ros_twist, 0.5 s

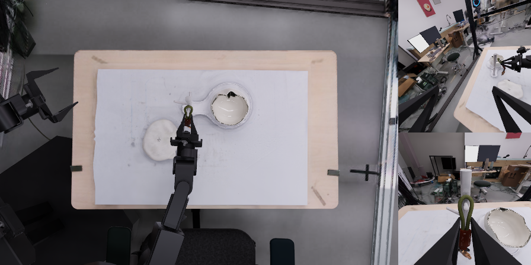R 663 -27 178, 60 77 -21, 79 -61 0, 19. L 429 212 417, 94 -2 -34, -13 -94 -31, 99. Camera 623 -142 1515, 3 4 -100, 82 -57 0

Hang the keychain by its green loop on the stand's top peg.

right_twist: {linear: {x: 0.002, y: 0.000, z: 0.000}, angular: {x: 0.02, y: -0.01, z: 0.00}}
right_gripper: {position: 0.040}
left_twist: {linear: {x: 0.000, y: 0.000, z: 0.000}, angular: {x: 0.00, y: 0.00, z: 0.00}}
left_gripper: {position: 0.099}
